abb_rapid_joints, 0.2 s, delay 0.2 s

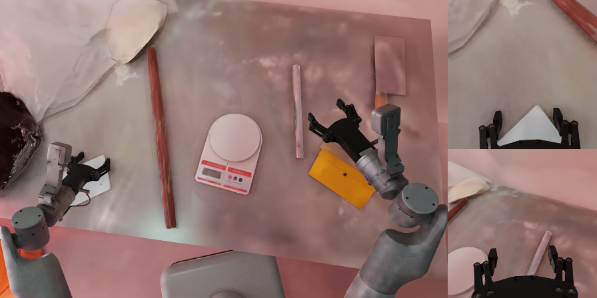R joints -4 9 34 -125 -3 49 51, 465 -326 210, 92 25 -29, 26 -97 -1, 70. L joints -7 18 -7 -95 9 43 -46, 526 271 17, 72 -33 -61, -43 -90 -1, 70. Camera 230 -39 877, 28 -6 -96, -20 -98 0
T_ROB_R: MoveAbsJ [-3.8,8.7,33.8,-125.1,-2.7,49.0,51.0], vmax, fine, tool0;
T_ROB_R: g_MoveTo 70.4;
T_ROB_L: MoveAbsJ [-6.6,18.3,-6.7,-95.4,9.1,43.3,-45.6], vmax, fine, tool0;
T_ROB_L: g_MoveTo 70.4;

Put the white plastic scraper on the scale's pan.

T_ROB_L: MoveAbsJ [-3.6,18.5,-8.1,-96.3,8.5,42.1,-45.8], vmax, fine, tool0;
